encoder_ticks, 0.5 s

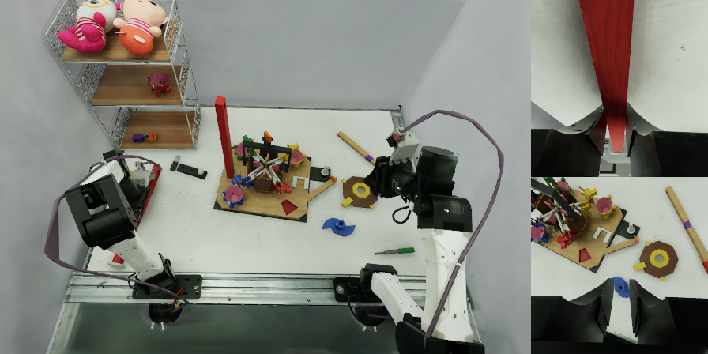R joints -5 52 72 -58 -22 -10, 232 -267 295, 77 30 -56, 31 -95 -8, 20. L joints 27 101 60 -50 -1 36, 224 449 21, -1 0 -100, -15 -99 0, 22. Camera -160 31 953, 51 -2 -86, 1 -100 3
1987,2643,2863,1393,1797,1937,20,2355,3192,2734,1477,2040,2458,22

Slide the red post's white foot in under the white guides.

1987,2643,2863,1393,1797,1937,20,2354,3150,2810,1355,2039,2457,0
